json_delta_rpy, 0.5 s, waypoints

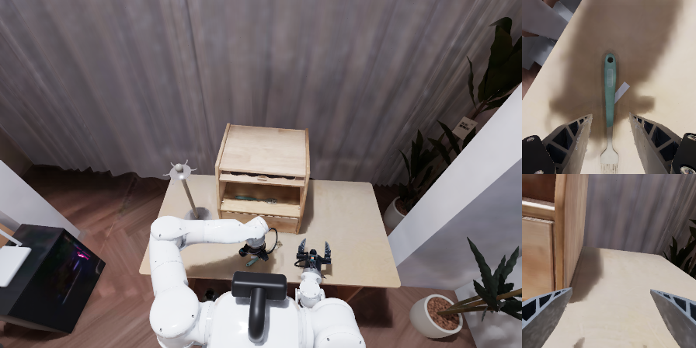R 404 -241 99, 96 -16 -21, -13 -98 16, 86. L 360 16 56, 6 -6 -100, 77 64 1, 38. Camera -120 -8 1198, 64 3 -77, 6 -100 2

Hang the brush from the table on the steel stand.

{"left": {"position": {"x": -1.5, "y": 0.5, "z": -43.5}, "rotation": {"roll": 0.0, "pitch": 0.5, "yaw": -0.5}, "grip": 0.37}}
